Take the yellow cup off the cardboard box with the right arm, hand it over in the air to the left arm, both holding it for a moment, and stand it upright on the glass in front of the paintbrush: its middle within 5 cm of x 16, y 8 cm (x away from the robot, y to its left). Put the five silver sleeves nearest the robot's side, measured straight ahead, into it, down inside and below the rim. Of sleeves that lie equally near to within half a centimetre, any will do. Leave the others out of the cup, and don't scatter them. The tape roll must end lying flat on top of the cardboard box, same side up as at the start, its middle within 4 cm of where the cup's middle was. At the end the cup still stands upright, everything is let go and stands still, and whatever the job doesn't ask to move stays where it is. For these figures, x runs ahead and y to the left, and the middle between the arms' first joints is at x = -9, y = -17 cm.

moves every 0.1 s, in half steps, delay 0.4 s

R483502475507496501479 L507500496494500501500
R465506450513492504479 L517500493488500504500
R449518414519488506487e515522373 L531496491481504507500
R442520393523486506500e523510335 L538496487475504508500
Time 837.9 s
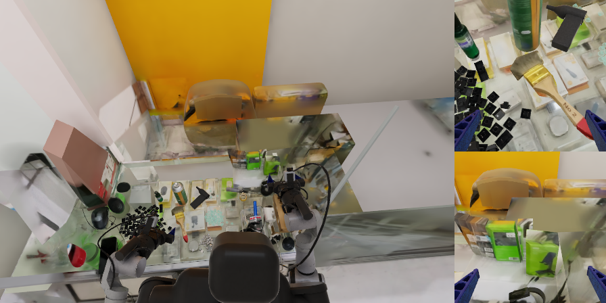C552 R556733396488529595599499513104e569753281 L419767347522562575596501472104e399736232

R447538376518486504500 L545494488472504510500
R457542374515488503500 L551496485468504512500
R475552373509490504500 L553494484466506513500
R491562374504492503500e538406338 L553494484465506511500
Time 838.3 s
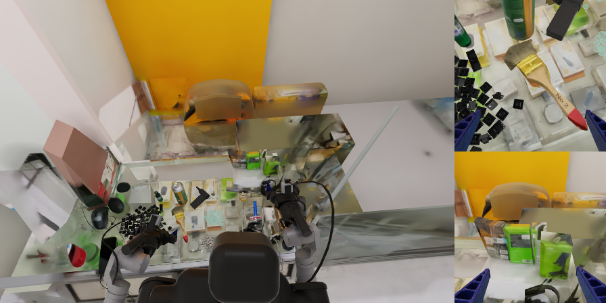C552 R549734384481517597598500519083e569755264 L422768344520571567596500472104e395735239

R512572379 L549494486468504512500e482448638
R523578384 L545496486468504512500e492440628
R550586404491506500500 L536498486471504513500
R569590421487512498500 L534498491475504508500
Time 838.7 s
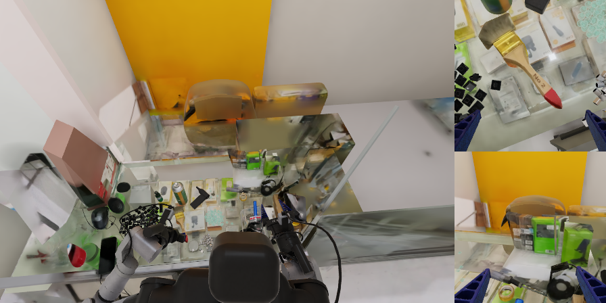C552 R542741359473505596596500527082e572747228 L432768340515587547596500470104e388732263

R578578450487514498500 L529498491480502506500e514464567
R577568471490514498500 L523498492483500507500e508456554
R559544487495510498500 L516498496488502506500
R544534493493508499500 L512498498490502503500
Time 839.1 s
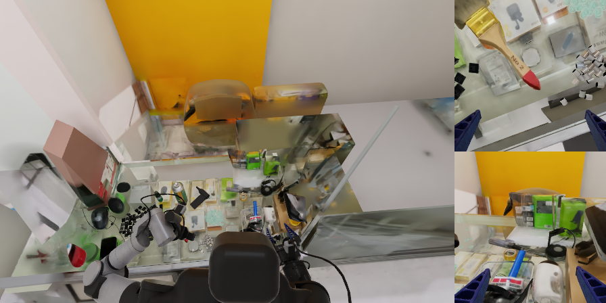C552 R549756338475507597597500525082e580727208 L441768337508596526595500468104e388724287

R522514500 L505500497e500480513
R509506500 Le494482505
hold
hold
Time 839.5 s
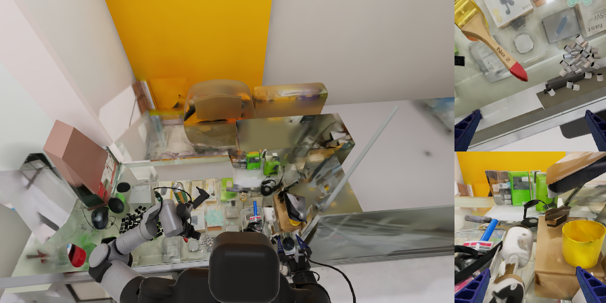C552 R562768333483513598598500517082e582722206 L445767335505599515595500467104e390718297

hold
hold
R523498518497502499500 L501500502500500500460
R544498538495504498500 L501500502500500500460
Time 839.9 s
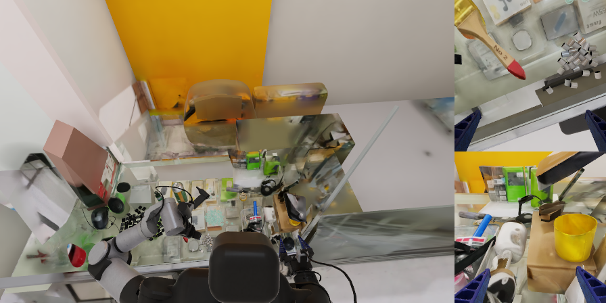C552 R564769333484514598599500516082e582722206 L446768335505599513594500467104e390716298

R562494567494504497500 L500500500500500500460e488468504
R568498584492504497500 L502500499500500500460e484458504
R540502585496502497500 L496500500501500502467
R508508577 L502500499500500500483
R492510558 Le488460504
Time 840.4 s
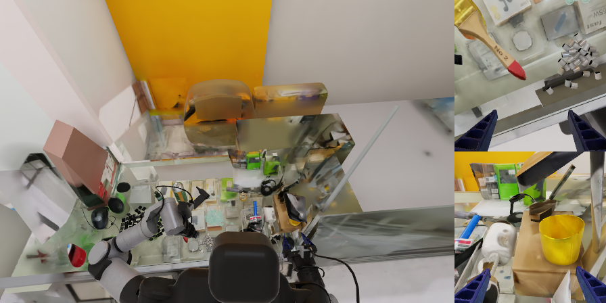C552 R570770338486518597599501514082e584725209 L446767335505599513595499467065e390716299

R494508544 Le484448504
R496506522 L496500500
R497502508
hold
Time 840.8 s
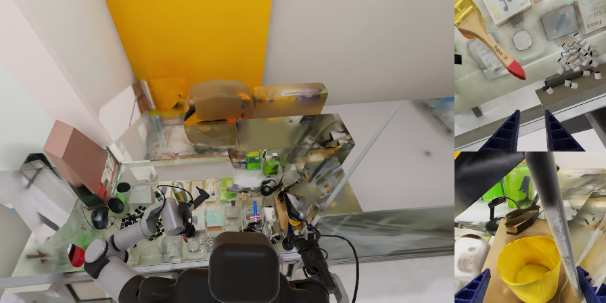C552 R576771353488520597599500513082e588734220 L446767335505599513595500467026e389712299

hold
hold
hold
hold
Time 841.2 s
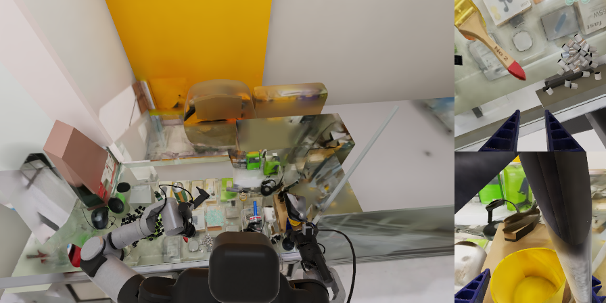C552 R576772357488520597599500513082e588738224 L446767335505599513595500467026e387707299

hold
hold
hold
R500500500500500500494
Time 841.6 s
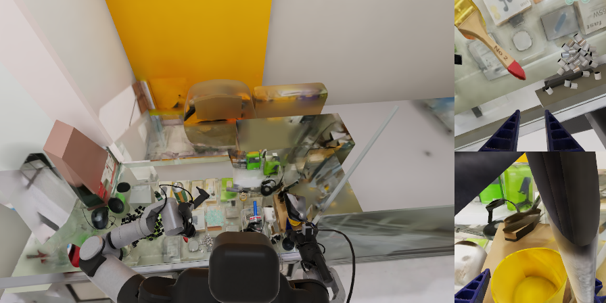C552 R576772358488520597599500513082e588738224 L446767335505599513595500468026e387706299

R500500500500500500494
R500500500500500500487
R500500500500500500487
R500500500500500500487
R500500500500500500487
R500500500500500500487
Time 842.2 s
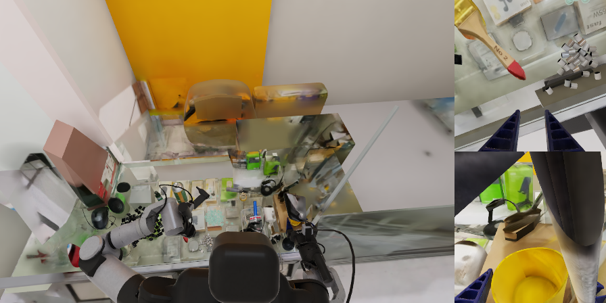C552 R576772358488520597599500513075e588738224 L446767335505599513595500468026e387706299

R500500500500500500487
R500500500500500500494
R500500500500500500494
R501482481500500500494 L527492509504514500500
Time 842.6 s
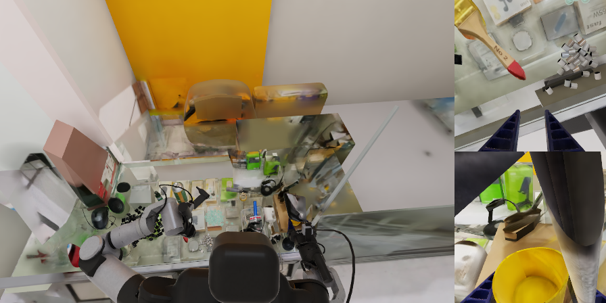C552 R576772358488520597599500513061e588738224 L446767335505599513595500468026e387706299

R503466462500500500504 L552482518508530503500
R465460455498496501500 L587470529514548502500
R422460455498492501500 L608462539517558502500e570476579
R390466471501482502500 L604464536517554502500e568462571
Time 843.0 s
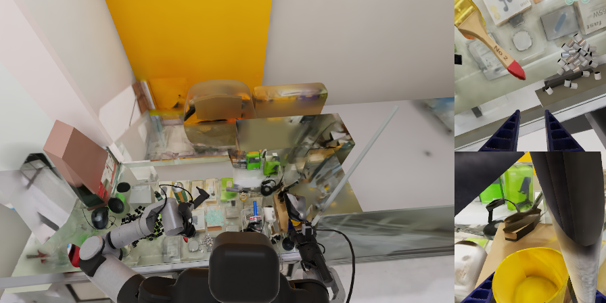C552 R576771357487520597599500513061e587737223 L446767335505599513594500466026e388706301

R379478484501476502500 L589466533515546503500
R374488496500472500500 L563478521511532503500
R371492499501468502500 L544484515508522503500
R372498501501466502500 L520494508503512501500e508464512
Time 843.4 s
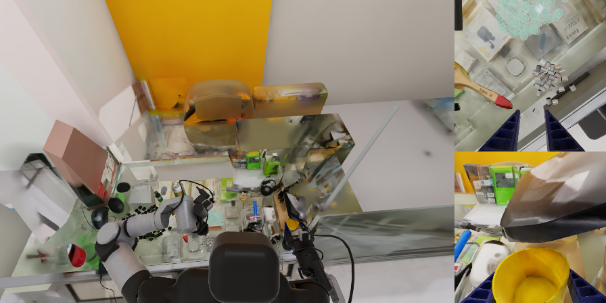C552 R566764349483521596598500517061e584734217 L464761341510597521577506436026e398705312

R373504498500468500500 L505498504e496458505
R374512496500470500500 L494498505
R375514493501472502500
R376520492500472500500
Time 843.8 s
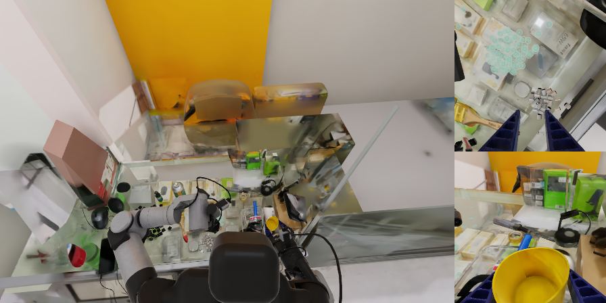C552 R540762348464521591593500537061e585737220 L477757344514596525561512421026e407701320

R376522492500474500500 Le498478501
R379524493500474500500 Le498474501
R381526492498476501500 L497500504
R400522493498480501500
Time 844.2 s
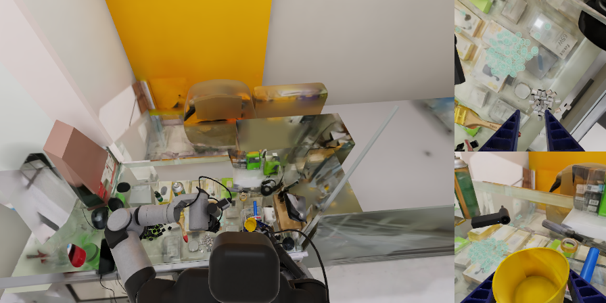C552 R515765347445521581583500556061e584744231 L477757345514596525560512421026e407696320

R415518492501482502500
R441514495500486500500
R457510495500490500500 Le500480500
R478504498 Le500482500
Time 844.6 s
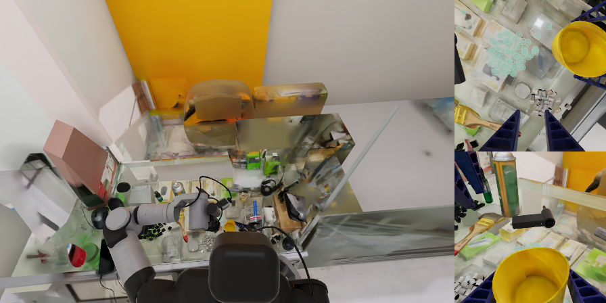C552 R491770345432521570572500569061e578751242 L477757345513596525560512421026e406694320

R493502499
hold
hold
hold
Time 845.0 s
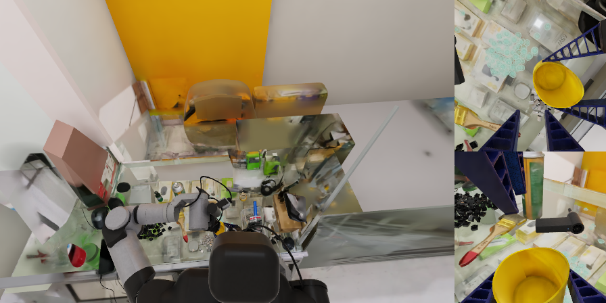C552 R479772344426521564566499576061e575754249 L477757345514596525560512421026e406693320

L505520506493490508500
L511540512486482516500
L513564516482482518500
L508578520484482517500
L501568515492490511500
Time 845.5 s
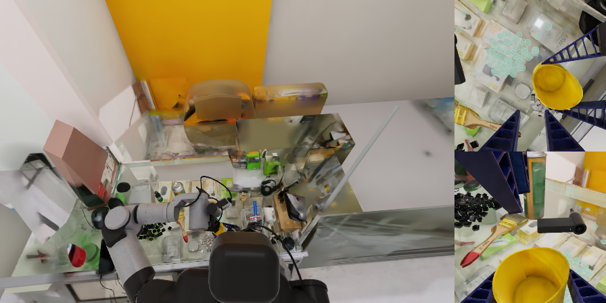C552 R479772344426521564565500576061e575754249 L477758345512596524561512422026e408693321

L497550508e511508503
L498526501e500496500
L498508501
hold
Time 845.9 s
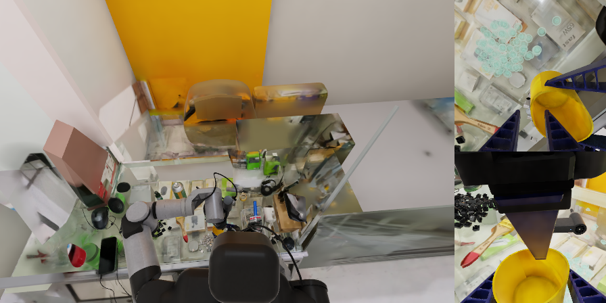C552 R479772344426521564565500576061e575754249 L479768348500599515569511428026e419697326

hold
L500500500500500500492
L500500500500500500492
L500500500500500500486
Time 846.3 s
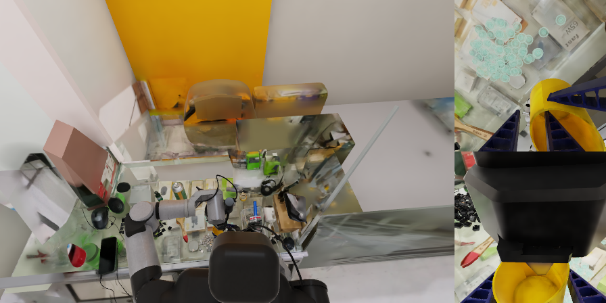C552 R479772344426521564565500576061e575754249 L479775349498599514569512429026e420699326

L500500500500500500488
L500500500500500500490
L500500500500500500493
hold
hold
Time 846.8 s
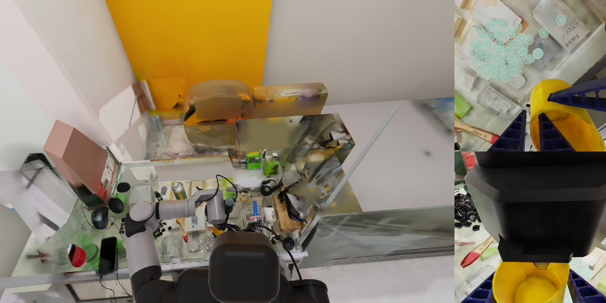C552 R479772344426521564565500576061e575754249 L479775349498599514569512429011e420699326

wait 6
R500500500500500500521
R500500500500500500521
R500500500500500500514
hold
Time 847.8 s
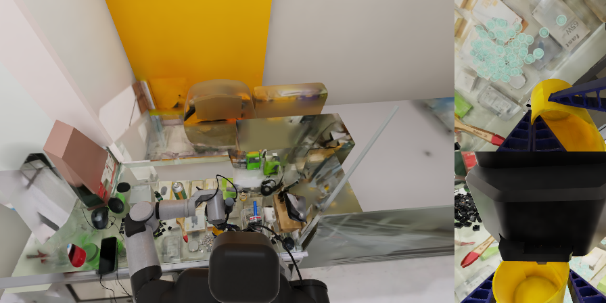C552 R479772344426521564565500576061e575754249 L479775349498599514569512429003e420698326

hold
hold
hold
R520494483 L477500512
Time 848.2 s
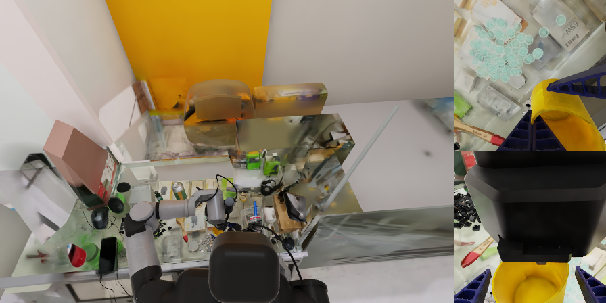C552 R479772344426521564565500576081e575754249 L479775349498599514569512429003e420698326

R541488463 L455500521500498500498
R561490504490506494500 L424506492498490501498
R570494556482510487500 L406510459498484501498
R564492602479514482500 L397514436498484501498
R554500616476516481500 L398514434500484500498
R548506624475518477500 L399514431498484501498
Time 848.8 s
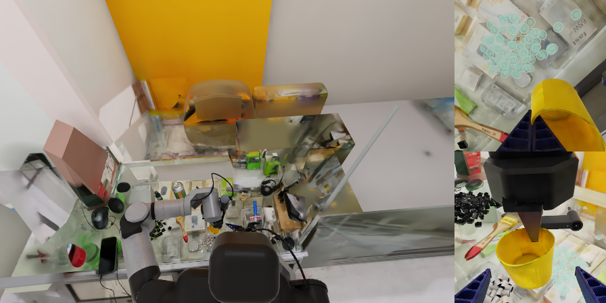C552 R485772341427523564566500575081e579752248 L472775351498599515570512430003e415697324

R550518623470520473500 L400514433498484501498
R548524619467520472500 L407518438500484500498e431486419
R547530617465522471500 L413526441498486501498e442486422
R540530599468520474500 L448542461498492501498
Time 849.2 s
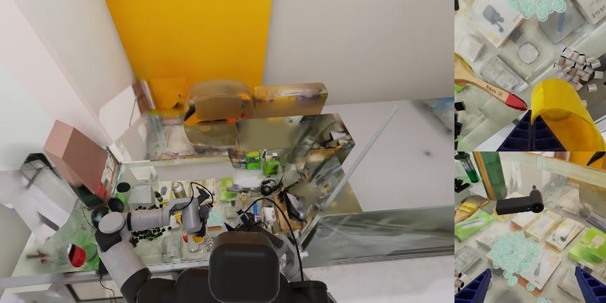C552 R497773360438544565573504568081e578753264 L451777340495599514579512439003e397695312

R531526581472516476500 L477552482
R524522555477512482500e477446577 L496546488
R516512539486508489500e488454556 L497532495
R511510517493504495500 L499516498
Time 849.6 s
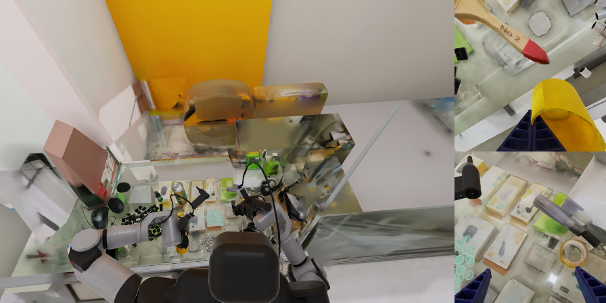C552 R507779384458569559583503556081e569747292 L434782329493599513584513448003e384692298

R505506504 L499506498
hold
hold
hold
